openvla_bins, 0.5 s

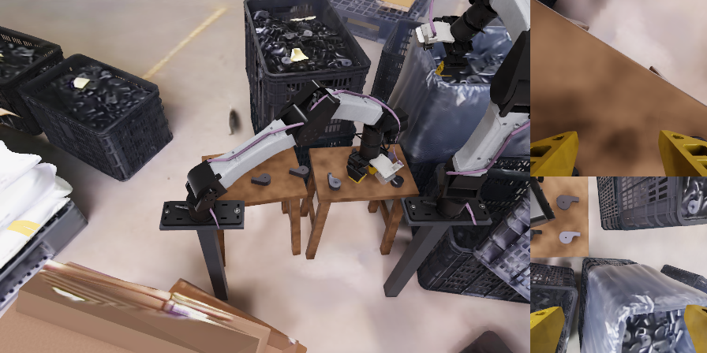R 448 -320 971, -24 29 93, -14 -95 27, 88. L 310 -5 1145, 6 72 70, -81 44 -39, 58. Camera 1332, 0 -63 -78

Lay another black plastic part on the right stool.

128 128 128 128 128 128 240 76 120 131 140 91 111 156
